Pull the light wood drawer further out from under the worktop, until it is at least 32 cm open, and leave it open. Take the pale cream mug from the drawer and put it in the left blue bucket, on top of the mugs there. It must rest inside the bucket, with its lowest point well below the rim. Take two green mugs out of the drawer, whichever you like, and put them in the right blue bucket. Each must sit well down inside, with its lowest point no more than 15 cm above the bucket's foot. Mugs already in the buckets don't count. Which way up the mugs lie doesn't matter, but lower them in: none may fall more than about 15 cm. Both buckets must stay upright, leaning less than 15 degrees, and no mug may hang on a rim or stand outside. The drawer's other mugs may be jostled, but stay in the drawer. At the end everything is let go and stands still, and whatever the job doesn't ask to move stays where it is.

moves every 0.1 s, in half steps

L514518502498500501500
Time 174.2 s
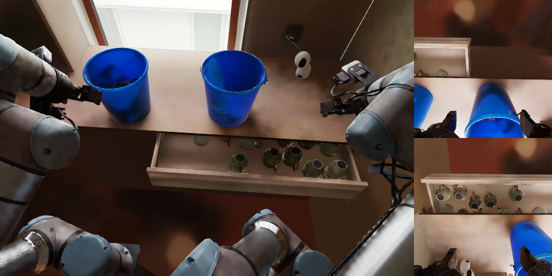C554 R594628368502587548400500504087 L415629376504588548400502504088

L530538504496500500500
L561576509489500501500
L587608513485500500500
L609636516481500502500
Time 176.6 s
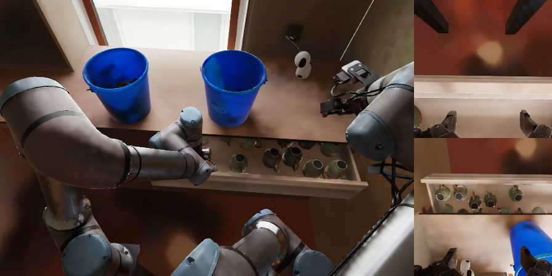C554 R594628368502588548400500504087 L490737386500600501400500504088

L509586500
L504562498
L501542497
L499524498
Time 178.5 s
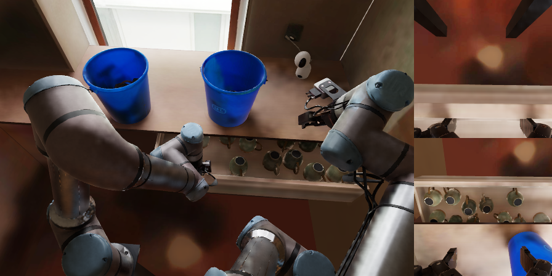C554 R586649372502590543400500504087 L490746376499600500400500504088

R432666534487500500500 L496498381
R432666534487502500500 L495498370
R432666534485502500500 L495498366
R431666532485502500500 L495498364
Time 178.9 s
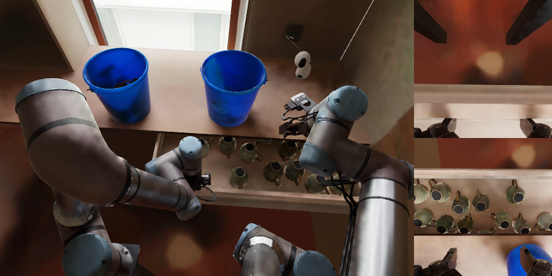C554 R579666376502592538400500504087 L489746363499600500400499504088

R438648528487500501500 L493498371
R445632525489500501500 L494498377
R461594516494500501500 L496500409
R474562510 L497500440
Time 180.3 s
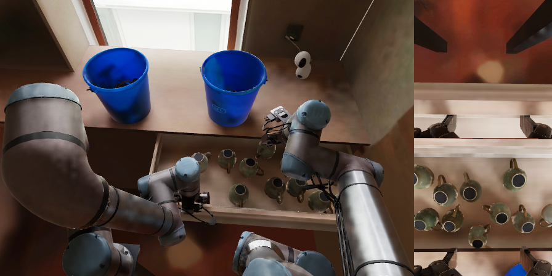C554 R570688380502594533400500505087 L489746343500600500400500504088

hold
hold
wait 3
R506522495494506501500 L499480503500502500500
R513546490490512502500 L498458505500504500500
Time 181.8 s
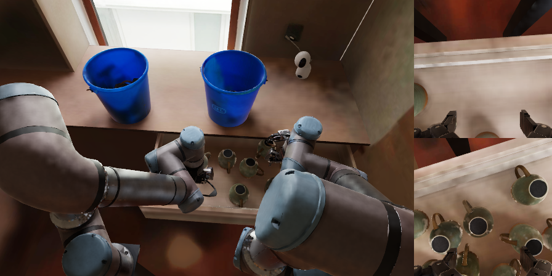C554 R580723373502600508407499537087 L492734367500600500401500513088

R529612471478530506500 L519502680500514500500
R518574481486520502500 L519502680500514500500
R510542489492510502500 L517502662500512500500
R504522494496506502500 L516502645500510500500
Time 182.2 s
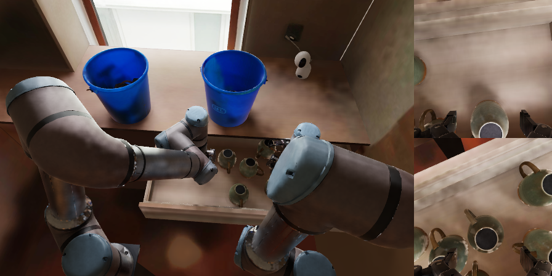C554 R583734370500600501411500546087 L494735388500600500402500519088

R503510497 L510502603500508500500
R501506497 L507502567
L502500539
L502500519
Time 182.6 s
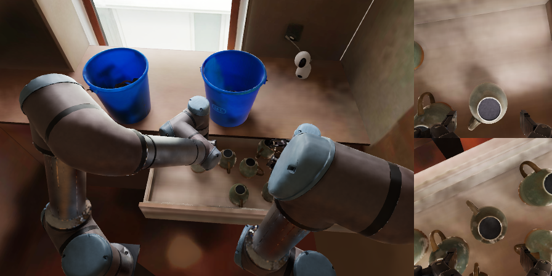C554 R583735370500600500412500547087 L496735398500600500402500522088

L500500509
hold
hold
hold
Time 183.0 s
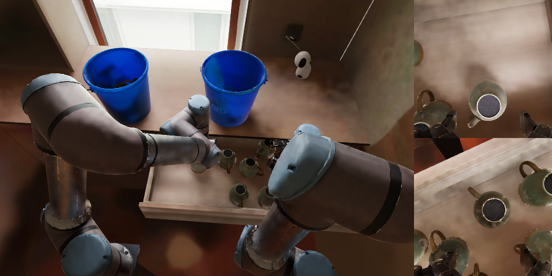C554 R583735369500600500412500547087 L496735399500600500402500522088

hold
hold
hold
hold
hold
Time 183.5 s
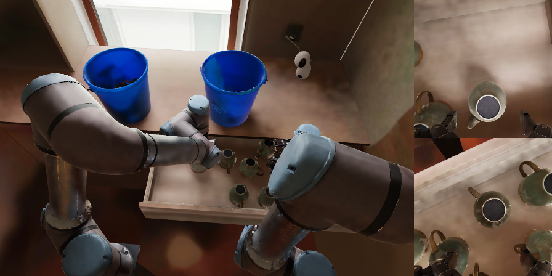C554 R583735370500600500412500547087 L495735399500600500402500522088

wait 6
R485502483500490500500 L499520503
R470506463500482500500 L495540504
R449518438500472500500 L494568505
R434528418500464500500 L491592504
R441556428500470500500 L493602503
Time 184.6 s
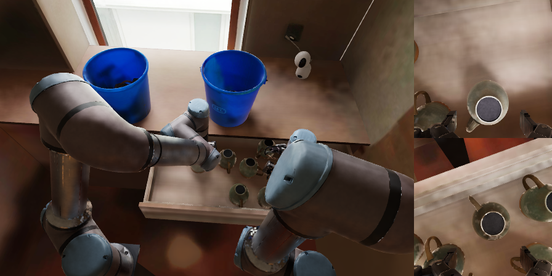C554 R578736363500600500407500538087 L495741399500600500402500522088

R454578442500478500500 L494604501
R470596463500486500500 L496592500
R483606477500494500500 L497578499
R490596487 L497566497
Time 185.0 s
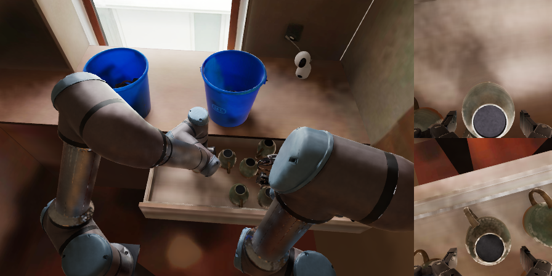C554 R573747358500600500405500531087 L495752400500600500402500522088

R494582492 L497556497
R497568495 L497542497
R498560496 L497528497
R498542496 L497518499
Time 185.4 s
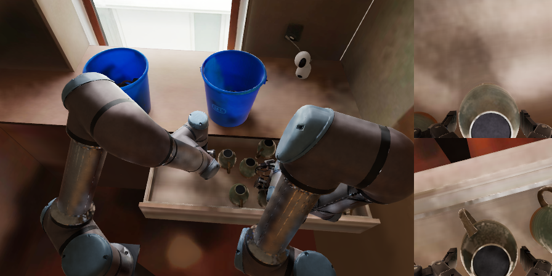C554 R573755358500600500405500530087 L495757400500600500402500522088

R498528496 L497512499
R499516498 L497508499
R499510498 L497506499
R499506498 L497504499
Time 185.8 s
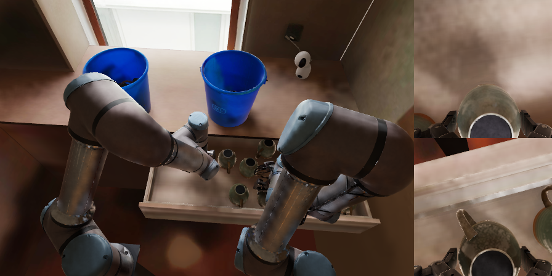C554 R573758358500600500405500530087 L495758400500600500402500522088

hold
hold
hold
hold
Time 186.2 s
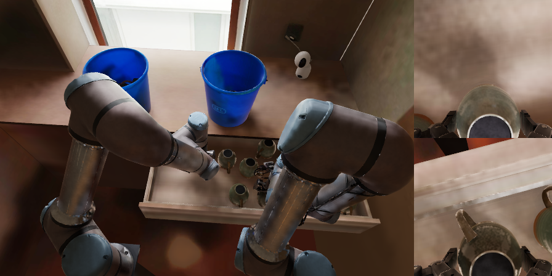C554 R573758357500600500405500531087 L495758399500600500402500522088

hold
R500494500500498500460 L500496500500500500460
R500490500500498500460 L500492500500500500460
R500480500500498500460 L500480500500500500460
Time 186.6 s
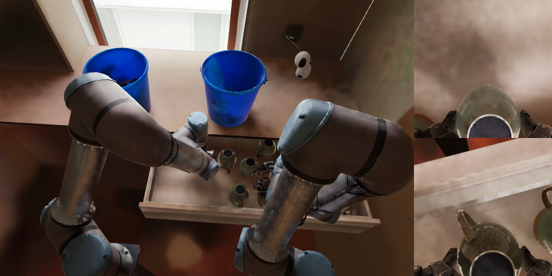C554 R573758357500600500405500530086 L494758399500600500402500522086

R500470500 L502470499
R500438500500500500460 L503436501500500500460
R500408500500500500460 L503406501500500500460
R497360508500500500460 L498360505502500499460
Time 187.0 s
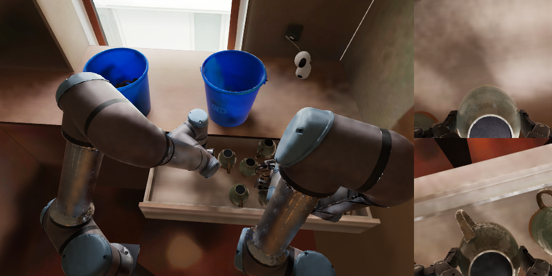C554 R573752357500600500405500530085 L494752399500600499402500522085

R493324514 L493322510
R479302536499496503490 L471300522
R466290555497492503490 L451290536
R453286575498490505490 L432286549
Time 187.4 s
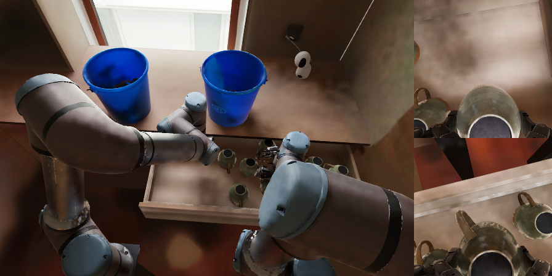C554 R571730361499600499404499529085 L492730401500600500402500522085

R443286588497488508490 L419286557
R440286594497486508490 L409288562
R437288597497486508490 L406288563
R436288600495486509490 L404288564
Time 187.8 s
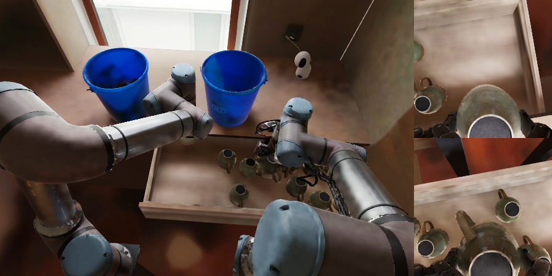C554 R564706372496600498403497524085 L482705409500600500402500522085

R434290601495486509490 L402288565
R434290601495486509490 L402288565
R435292603496486511490 L400288566
R432298611496486511490 L394296571
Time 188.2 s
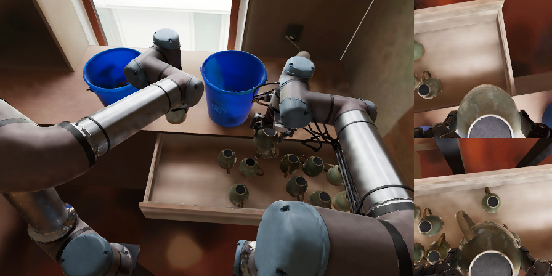C554 R557681385492600495402493518085 L470681417500600500402500522085

R429304619496486511490 L387302576
R423322634495486509490 L372320585
R419340650495486509490 L358338594
R415370669495486509490 L342372606
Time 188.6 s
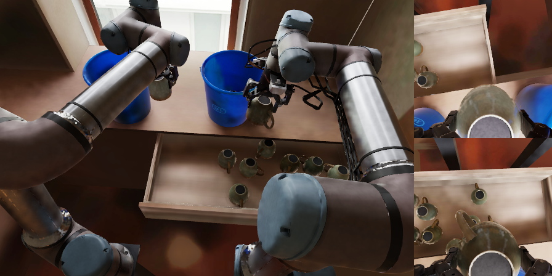C554 R548659401489599493401490513085 L456659427500600500402500522085

R411398684495486509490 L328398614
R410436696495486509490 L318436621
R407466706495486509490 L312466626
R411500708495486509490 L310500627
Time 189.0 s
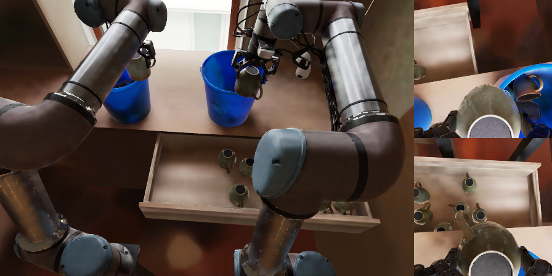C554 R538649424486599490401486507085 L435650441500600500402500522085

R412524710496486511490 L310524627
R422536685497488508490 L330534614
R434542663497490508490 L352538599
R453534612498492505490 L396528570
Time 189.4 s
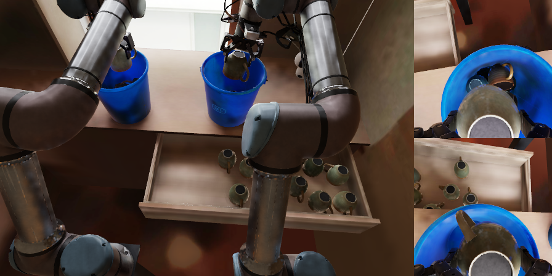C554 R528653447483598488401483502085 L414653455500600500402500522085

R471524571499494503490 L432520544
R484514536 L463510524
R492506517 L482504513
R496502506 L492502506
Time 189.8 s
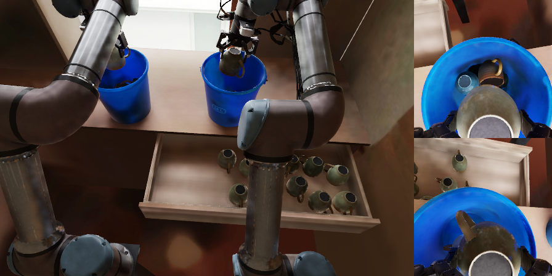C554 R526655454482598488402482501085 L408655459500600500402500522085

L497500503
hold
hold
hold
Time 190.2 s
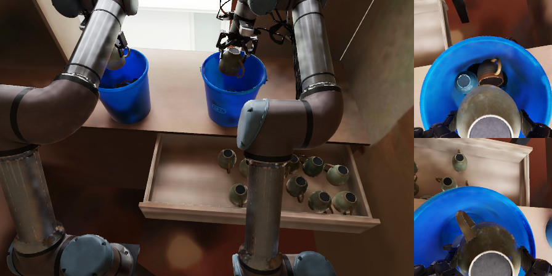C554 R525655454482598488402482500085 L408655459500600500402500522085

hold
R498524496 L507522497
R495548494 L515544495
R491590489 L529584491
R486620484 L541614488
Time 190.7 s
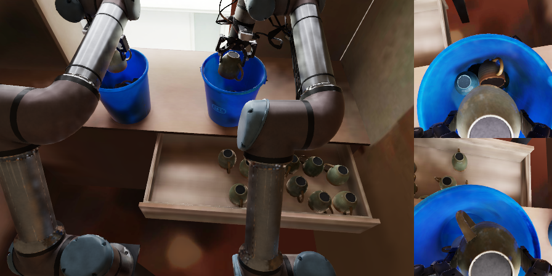C554 R525661454482598487402482500085 L409660459500600500402500522085

R485648481 L542636485
R484666479 L540650486
R485668481 L530634488
R488668484 L520614491
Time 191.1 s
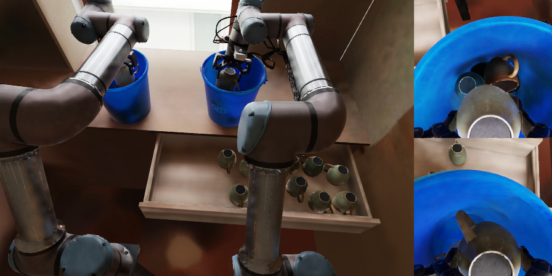C554 R523680451482598487402482500085 L414677458500600500402500522085

R492662488 L513590494
R497656493 L507574497
R498636496 L504552498
R499620498 L502536499
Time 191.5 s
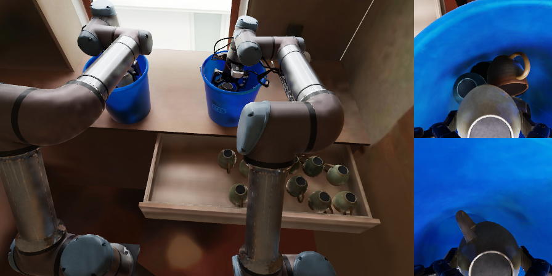C554 R522698450482598487402482500085 L415686457500600500402500522085

R499598498 L502520499
R499580498 L502510499
R499556498 L502506499
R500536500
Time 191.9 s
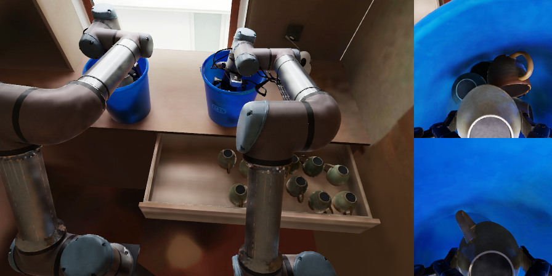C554 R522708450482598487402482500085 L415688457500600500402500522085

R500522500
R500512500
R500506500
R500504500
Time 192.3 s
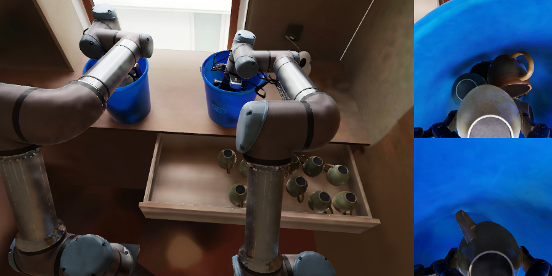C554 R522710450482598487402482500085 L415689457500600500402500522085

hold
hold
hold
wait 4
R500496500500500500514 L500496500500500500514
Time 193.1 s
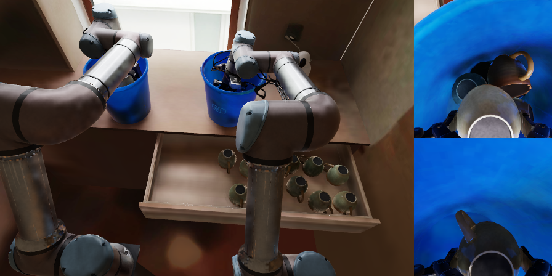C554 R522710450482598488402482500085 L415688457500600500402500522085

R500494500 L500494500
R500484500 L500484500
R500476500 L500476500
R500446500 L500450500
